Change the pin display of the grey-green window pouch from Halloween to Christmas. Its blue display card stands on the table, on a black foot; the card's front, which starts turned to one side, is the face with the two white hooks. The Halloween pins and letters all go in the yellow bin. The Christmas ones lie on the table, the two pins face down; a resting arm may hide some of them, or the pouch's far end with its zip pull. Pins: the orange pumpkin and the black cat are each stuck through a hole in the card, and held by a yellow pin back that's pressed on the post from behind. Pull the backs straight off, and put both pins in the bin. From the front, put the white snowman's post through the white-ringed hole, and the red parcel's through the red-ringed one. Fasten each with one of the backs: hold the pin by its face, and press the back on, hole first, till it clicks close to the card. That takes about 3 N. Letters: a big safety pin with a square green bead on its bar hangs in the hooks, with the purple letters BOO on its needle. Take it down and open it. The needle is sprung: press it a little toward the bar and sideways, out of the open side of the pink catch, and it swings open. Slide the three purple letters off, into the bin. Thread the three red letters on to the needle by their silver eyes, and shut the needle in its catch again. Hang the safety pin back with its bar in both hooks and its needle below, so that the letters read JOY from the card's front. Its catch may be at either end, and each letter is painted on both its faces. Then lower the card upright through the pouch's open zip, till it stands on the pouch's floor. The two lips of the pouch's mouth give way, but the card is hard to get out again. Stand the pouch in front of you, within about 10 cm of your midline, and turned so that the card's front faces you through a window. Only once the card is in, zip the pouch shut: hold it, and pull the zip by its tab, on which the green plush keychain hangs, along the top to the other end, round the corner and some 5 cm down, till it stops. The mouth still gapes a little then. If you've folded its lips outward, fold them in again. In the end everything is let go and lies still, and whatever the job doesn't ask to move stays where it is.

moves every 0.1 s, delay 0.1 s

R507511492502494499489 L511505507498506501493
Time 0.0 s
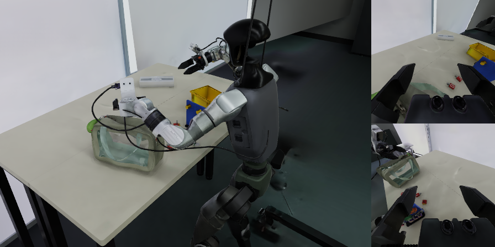C531 R495634586412535468471513595084e569636580 L450638525484533593598497517084e494637464

R514522484504489499489 L521509513495511502493
R514522483505488499493 L523510514495512502500
R514520481506487500488 L525511515494513503493
R515522480506486500489 L527511517494515503493
R514522482506487500494 L524509515495513503500
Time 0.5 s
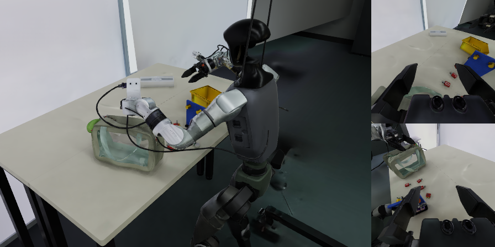C531 R501643580418538457457510590067e574639579 L457641530497538592600499503073e494638465

R514521482506487500488 L525510516494514503492
R516524480506485500489 L527511517494515503493
R515522483506487499493 L524510515495513503500
R515522482506487499488 L525511514495513503492
R517525480506486499489 L527511516494514503492
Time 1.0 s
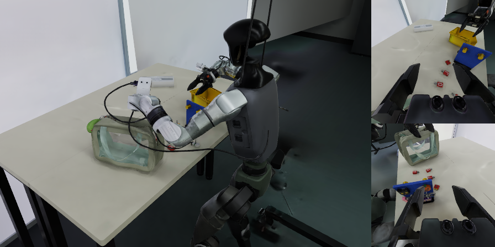C531 R508654572428542445441505580051e579643577 L468646537515545588598502483063e493638468

R515523483505487499494 L524509515495513503500
R508511490503492501500 L526511515494514503493
R502503496502497501500e504495502 L530514517493516503493
R501502499e505494503 L523510514494513503500
L524512514494513503492
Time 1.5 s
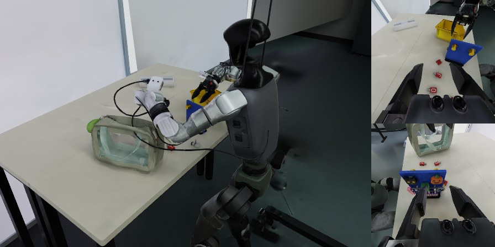C531 R512661567436547439431500572043e582645576 L480650544531553579592503462051e492638473

R500499498 L526513516494515503493
L522511513495512502500
L519510512495511503493
L520510512494511503493
L521509514495512503500
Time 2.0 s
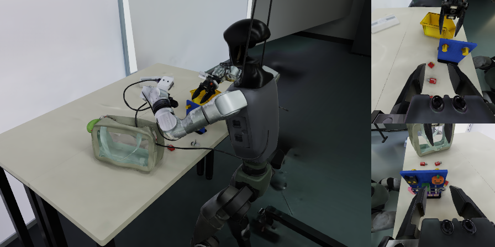C531 R512661567436546438431501572043e583644576 L490655550543560567583502445040e491637480

L512507508496507502500
L510506506497506501492
Re502494503 L510504507498506501493e498493508
Re502494503 L511503508498506502500e498492509
L510504506498505501500
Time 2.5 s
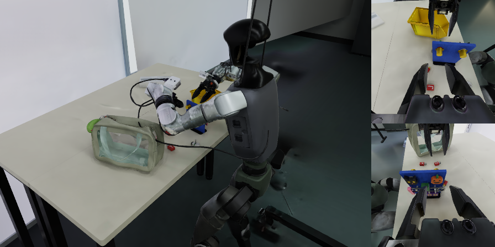C531 R513660568436546439431500573043e583643577 L496658554550565558576500435031e491636486

R499500498 L508503506498504501500
R499499500 L508502506499505500500
L507501506499504501500
L506501506499504501500
L505500505499503501500
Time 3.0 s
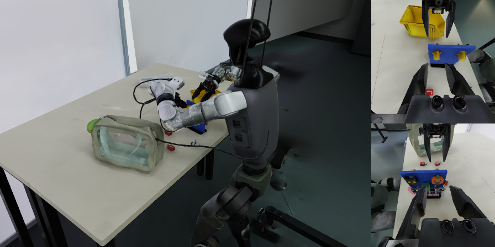C531 R512660567436546438431501572043e583642577 L500660556553566553572499430031e491635489

L502499503
L501499502
L500498502
L500498502
L500498502
L500497502
L500498502
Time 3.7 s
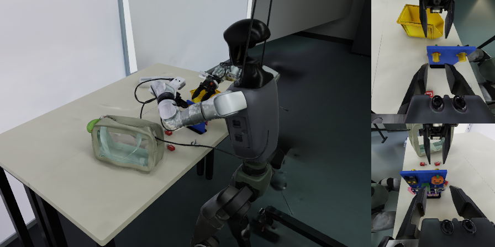C531 R512660567436546438431501572043e583642577 L501660556554567551570498429031e491635490

hold
Le498496498
Le498496498
hold
hold
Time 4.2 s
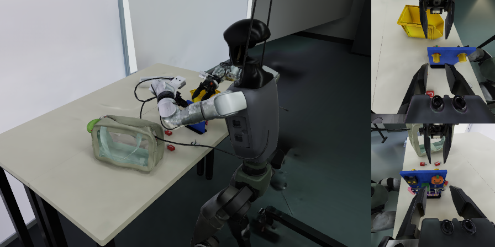C531 R512660567436546438431501572043e583642577 L501660557553567551570499428031e491634490

hold
hold
R493506492498499499495 L506507505496499496500
R485513485497498498495 L512514510492499492500
R486514486498499498500 L510514510492498493500
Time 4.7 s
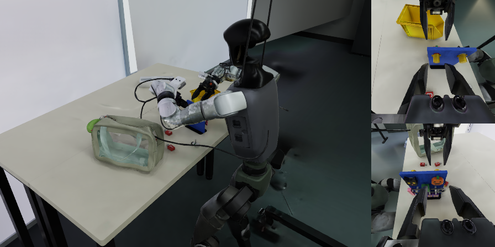C531 R511661566436545437430501572040e582643577 L502661558555567550570496429031e491634491

R491513491 L508511506496499496500
R497507496 L503505502
R498504497 L503502501
R500502498501500500475 L502501500499500500475
R500501498500499500475 L502501500500500500475
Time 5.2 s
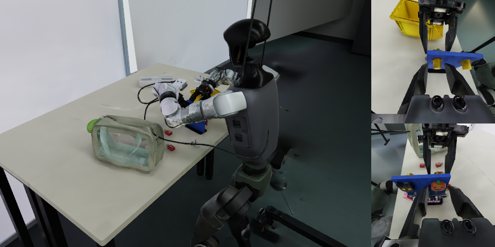C531 R508664563437545437430504572034e579645576 L504664560558566548571489430025e493635495

R500501498500499500486 L502501500500501500487
R500501499500500500488 L502501500500501500492
R500501499501500500488 L502501500500501500492
R500501499500500500488 L502501500500500500492
L501501500
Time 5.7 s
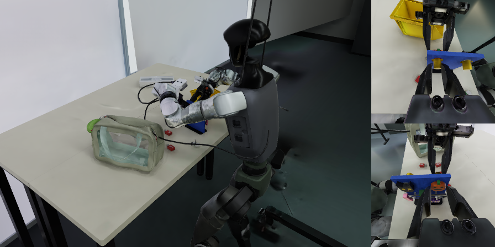C531 R508664563437545437430503572027e579645576 L504664560557566548571489430015e493635495

hold
L498500497
L496500495
L490500490
L486501486
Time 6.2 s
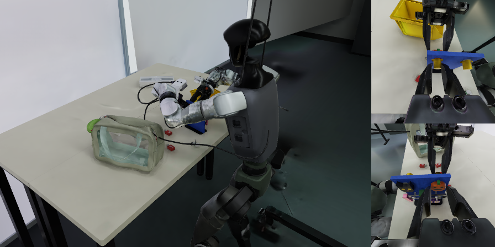C531 R508664562437545436430503571027e579645576 L504664559558566548570490430015e492635494

L488499488
L491498493e495492494
L496482499504500504490e494487493
L498468502507500507490
L501463502508500508490
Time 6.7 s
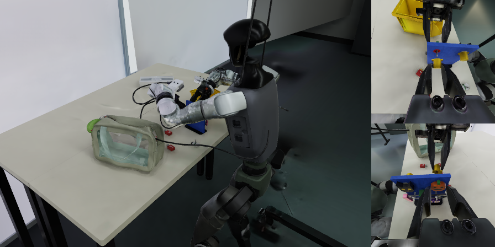C531 R508664562437544436430503571027e579645576 L501662556557567548570492429015e491633491

L505474507506499505490
L508486510503499502490
L511495514
L509497514
L509499512
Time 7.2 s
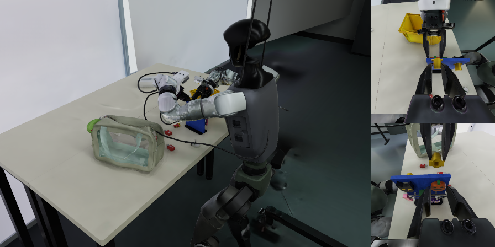C531 R508664562437545436430503571027e579645576 L505655559554567551570499428015e490630492

L505499509
L500502505
L498504503
L496506502
L496506501
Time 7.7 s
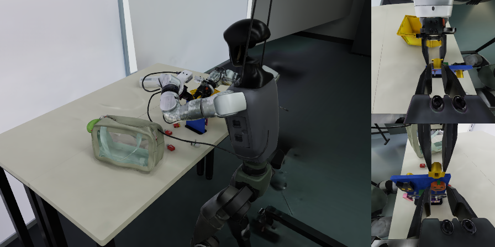C531 R508664562437545436430503571027e579645576 L508656562554567551570499428015e491631495

L495506500
L496506499499498501490
L496505499
L495505499
L495505499
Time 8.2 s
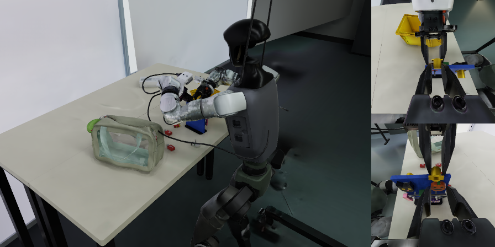C531 R508664562437545436430503571027e579645576 L508657562554566552569499428015e491632494

L495505499
L495505499
L495505499
L495504499
L495504499
L495504499
R500499500 L496504499
R501498501 L495505499
R503499503 L496504499
R504499505 L496504499
R507499508 L495504499
R508499509 L496504499
R508499508 L496504499
R504499505 L496504499
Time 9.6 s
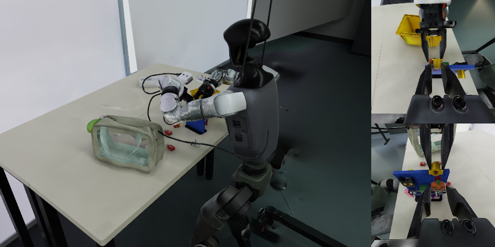C531 R510664565437545436430503571027e581644576 L508657562554566552569499428015e491632494

R504499505 L496504499
R505499506 L496504499
R506498506 L496504499
R503494505501499503490 L496504499
R500492503501499504490 L496504499
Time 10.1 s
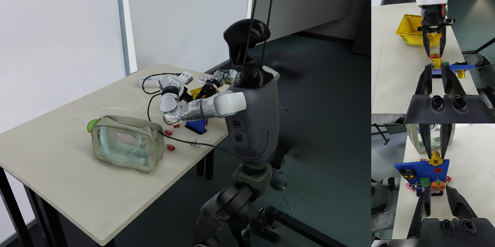C531 R513666567438547437431506572027e582644576 L508657562554566552569500428015e491632494

R498493501501499504490 L496504499
R497493500500499504490 L496504499
R497493500500499504490 L496504499
R497493499500499504490 L496504499
R497492499501499504490 L496504499
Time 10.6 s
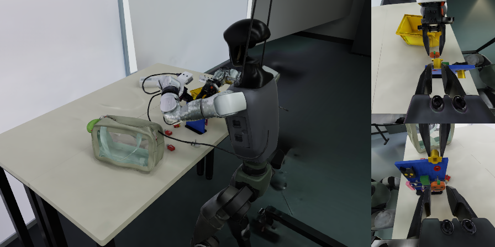C531 R514666568438546437431506572027e583644576 L508657562554566552569500428015e491632494

R497494498500499503490 L496504499
R498495498 L496504499
R499497499 L496504499
R499498500 L496504499
L496504499
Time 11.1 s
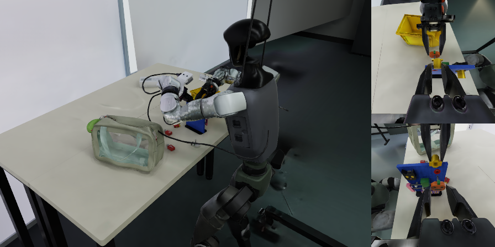C531 R513664568437545437431504572027e583644576 L508657562554566552569500428015e491632494

L496504499
L496504499
L496504499
R510498512503502496490 L497500499
R519496523506503493490 L498496500499499500490
R519496523505503494490 L498496500
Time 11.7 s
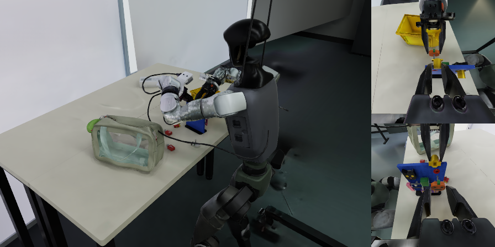C531 R515663570437547438431503572027e583642577 L508657562554567552570499428015e491631494

R518498523506505492490 L499492500501500500490
R520501527509507488490 L500488501
R523502533512508485490 L496488497
R523503533513508485490 L492488493
R522504532512508486490e508474505 L483494484502500500490
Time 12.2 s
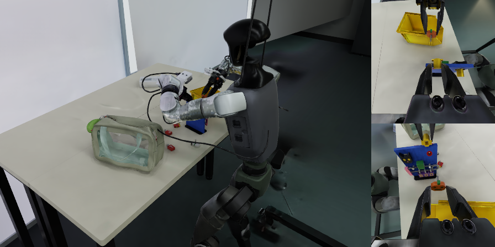C531 R523662582441564450438503578027e588634580 L506656561552568551571499429015e491631493

R523505531512508486490e507475504 L478500477502499500490
R518504524508506489490 L479501479
R516508522507506489490 L492511487503494501490
R519511527509507488490 L500522493502488501490
R519510525509507489490 L501520495501487501490
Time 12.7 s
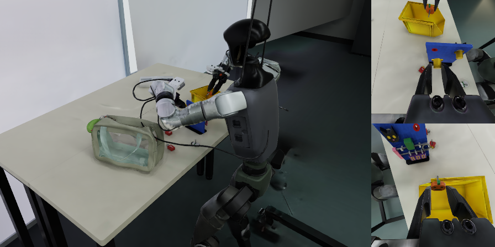C531 R530664592449579466445501583027e589627581 L500661552549568554575498434015e490633485

R513518517506505492490 L502520498502487501490
R508527511504503495490 L502525498502485502490
R506525508503502497490 L502522498501487501490
R506528506503501498490e499506499 L502521499502487502490
R504530506502501498490e497508499 L503525499502486502490
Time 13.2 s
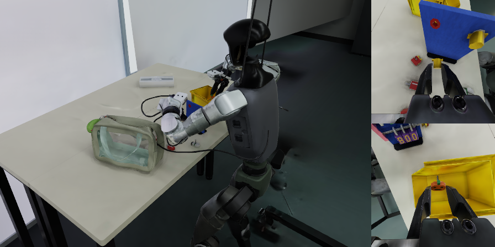C531 R533672597454585473448500586027e589629581 L501675549536570562588498452015e493642478

R504527503 L503521499501489501490
R503515502 L500514502502494502490
R504505505 L497513503502497502490
R504503503502501498516 L499516502
R504503503502501498516 L499517502
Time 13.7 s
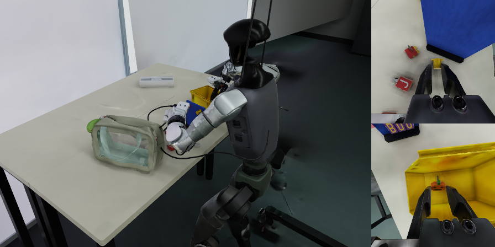C531 R533679597454585473449500586029e588631581 L502685549527570566593498463015e498648475

R504502503501501499511 L500509502
R504502504 L500503502
R504486503
R502470502
R500465499
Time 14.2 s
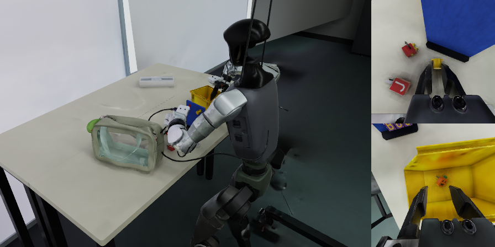C531 R534677599455586475450499586041e589629581 L502688549527569567593499463015e499649475

R497461497 L500501500500500500516
R498460496 L500500500500500500516
R499461498 L500500500500500500513
R499477498
R499491498
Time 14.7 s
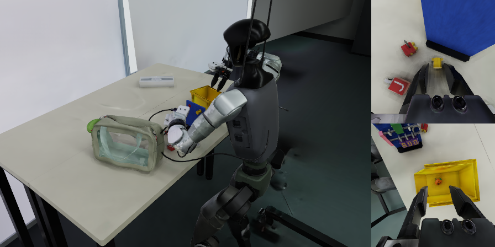C531 R534661599455586475449498586041e590622582 L502688549527570566593499463029e499649475

R499497498 L497484499499500500500
R499497499 L493470498498499501500
R499498499 L493464499498499501500
R499498499e500492500 L490474507493498502500
R499498499e500491500 L486486513490497503500
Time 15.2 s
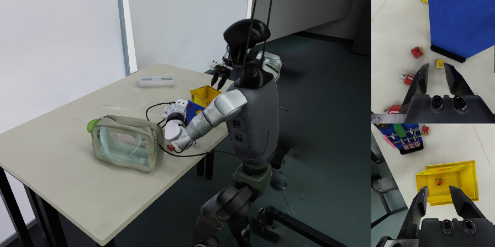C531 R534660598455586475449499586041e590621582 L499680549524572565594500465030e496645477

L484493515488496503500
R500503499 L489501506491496501500
R500501501 L490501505492497501494
L490499506494498502494
L489497509494498503500
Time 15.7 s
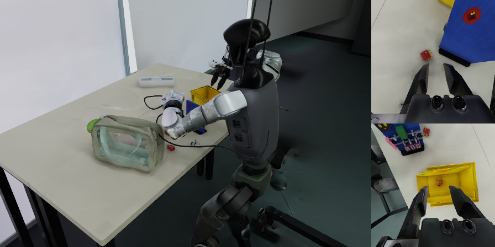C531 R534660598455585474449500586041e590619582 L495677554520581555595499468026e493640486

L490499506495497502500
L492499506495498502500
L492497507496498502500
L491497507496498503500
Re500494500 L492497506496499502500
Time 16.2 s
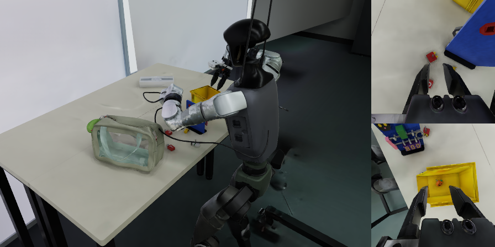C531 R534660598455585474449499586041e590619582 L492677556516585549596499471025e492636493

Re500494500 L494497504
L496497502
R501503499 L498497502
L498496502
L498496503
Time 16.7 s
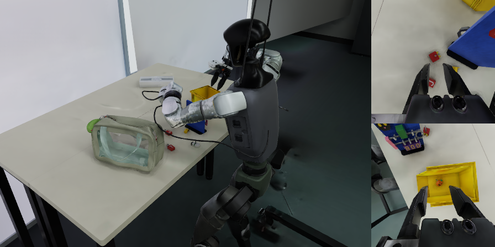C531 R534660598455585474449499586041e590617582 L491677557515587546596498472025e492635495

L498496503
L498497502
L500498501
hold
hold
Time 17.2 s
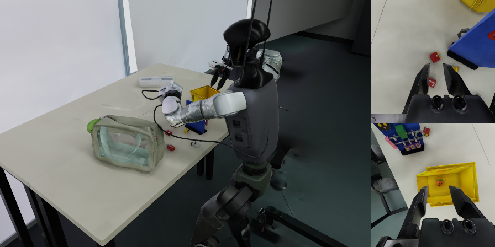C531 R534660598455585474449499586041e590617582 L490677557515587547596499471025e493635496

L502507505
L503515508
L502521510
L502525509
L501521507
L501517505
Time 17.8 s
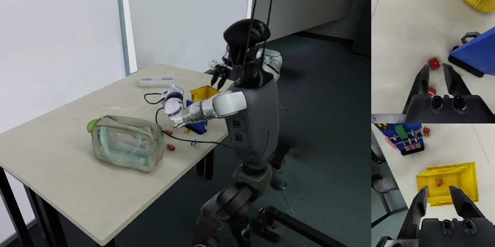C531 R534660598455585474449499586041e590617582 L492682562516587547596499470025e495637499

L500510501
L500507499
R495496491498498507500 L500504498500499500476
R489491483496497515500 L501504498500499500476
R486487480495496519500 L502488498500499499489
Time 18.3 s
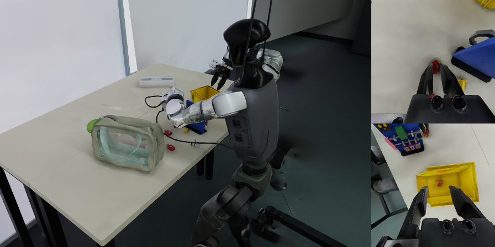C531 R534660597452584473449499586041e591617581 L492685563515587548596500471008e496638500

R483485480495496520500 L501472498500500498500
R484486482496496518500 L501462499501500498500
R485487482496496518500 L505459499505499494500
R484486481496496519500 L508459498508498489498
R487487483496497516500 L507464498508498489498
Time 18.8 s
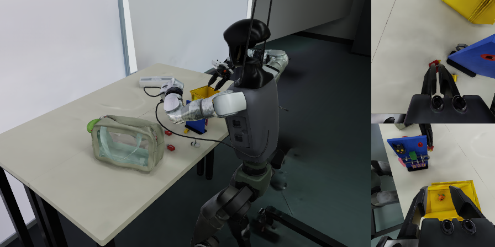C531 R529656589434567465447492584041e596617579 L492673562516585550596498472004e494634499

R486486482496497517500 L507462499510499488498
R486488481496496519500 L508460499511499486498
R488490484496497516500 L506466499510499489498
R487490482495497517500e502508499 L508466499511498487498
R487490480495496519500e501513499 L509463498512498485498
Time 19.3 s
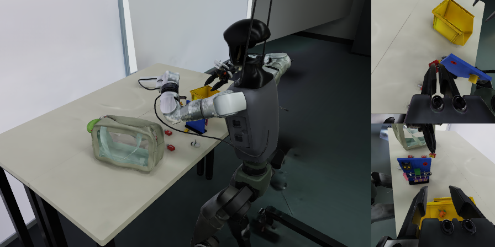C531 R524652583422548459447484583041e598619578 L494658562528573562595486474004e491632495

R491495482495497514500 L506472498509498489498
R491496482495497515500 L507477497509498489498
R489496480495497517500 L510481496511498487498
R487497475494495521500 L514481495514498483498
R488499474494495521500 L516482495515498483498
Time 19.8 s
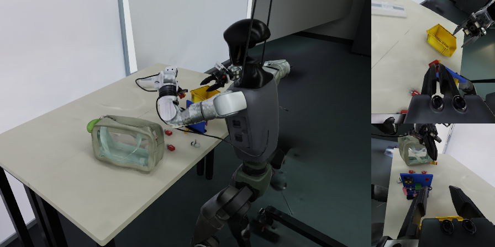C531 R519649575415523453449477583041e598626578 L498647561538556574592472474004e492635492

R493501483497497513500 L511488496510499489498
R494501485498497512500 L511491496510499490498e504513489
R494500485498497512500 L510494496509499490498e505513487
R493500483496497513500 L513494496510500489498
R496501488498497508500 L509493498507500494498
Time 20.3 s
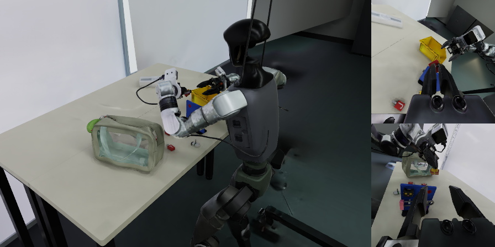C531 R515648568414499449452471583041e595638575 L502644560543537582587460472004e495643488

R497501490499498507495 L509495498506500495498
R497501490499498506495 L508497498505500494498
R497501488498497507500 L509498498505500493498
R496501488498497507500 L508497498505500494498
R496501488498497507500 L508497497506500494498e505508492
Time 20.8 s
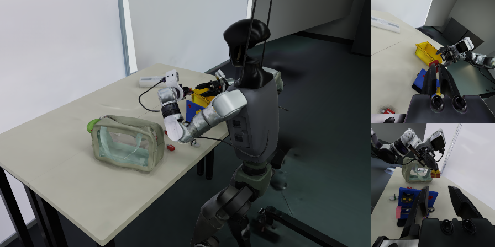C531 R513648565415488448454468583037e592644573 L505643559544526586584455470004e498648486

R497501488498497507500 L508497497506500494498e505507491
R499501490498498504500 L507497498504501496498
R500502493 L506499499502502498498
R501501494 L505500499
R501501494 L504501499
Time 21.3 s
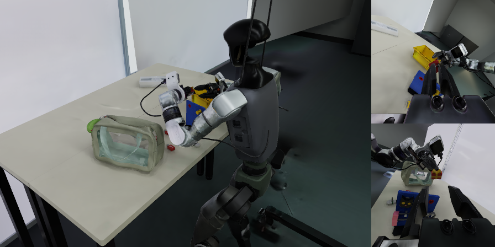C531 R512648563417481448456466583037e590647572 L506642559545519588582453468004e499650484

R501501494 L503502499
R501501494 L503501499
R501501495 L502501499
R500500497
R500500498
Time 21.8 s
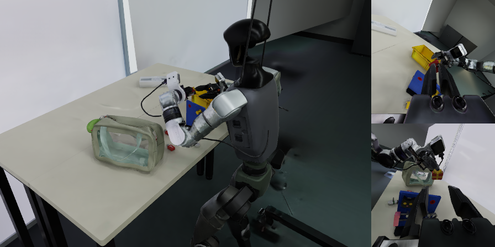C531 R512648562417481447455467583037e590647571 L507642559546518587582452467004e499650484

hold
hold
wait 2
R495498496
R491495493500500499500
R488493490
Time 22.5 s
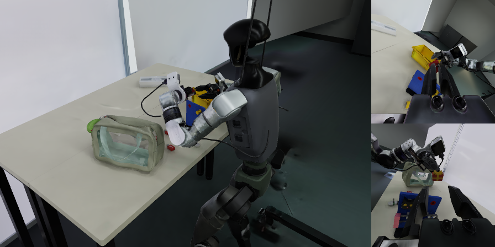C531 R512648561417481447455467583037e590648571 L507642558546518587581452467004e499650484

R487492490500500498500
R489493492
R492494493
R495496496
R498498499
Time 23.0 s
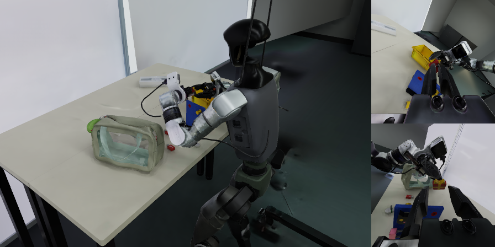C531 R507645557417482447454468583037e588647572 L507642558546518587581452467004e499650484

R499499501501500500472
R500499501501500500472
R500499500501499500484
R500499500501499500486
R500500500501499500486
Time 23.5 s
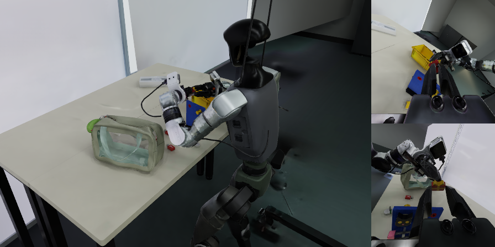C531 R507645558417482448454468583024e588647573 L507642558546518587581452467004e499650484

R500500500501500500486
hold
hold
L500500500500500500517
L500500500499500500517
L500500500500500500513
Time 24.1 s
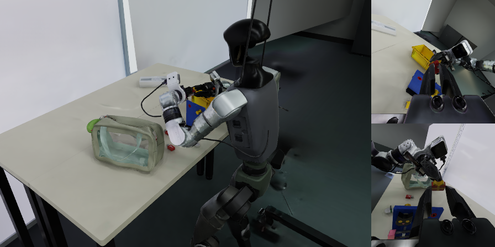C531 R507645557417483446453467582024e588647573 L507642558546518587582452467012e499650484

hold
hold
hold
hold
L492499489499500502508
